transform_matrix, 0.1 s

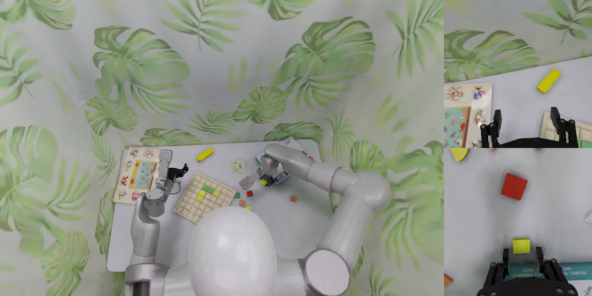R 425 -194 32, 0 0 -100, 85 52 0, 37. L 463 202 174, 79 -16 -59, -18 -98 3, 71. Camera 6 23 1216, 45 -2 -89, -6 -100 -1
right matrix: -0.519 0.854 0.001 0.425 0.854 0.519 -0.001 -0.194 -0.001 0.000 -1.000 0.032; gripper: 0.037
left matrix: 0.582 -0.178 0.793 0.463 -0.080 -0.983 -0.162 0.202 0.809 0.031 -0.587 0.174; gripper: 0.071

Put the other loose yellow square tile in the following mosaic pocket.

right matrix: -0.520 0.854 0.003 0.426 0.854 0.520 -0.001 -0.193 -0.002 0.002 -1.000 0.024; gripper: 0.038
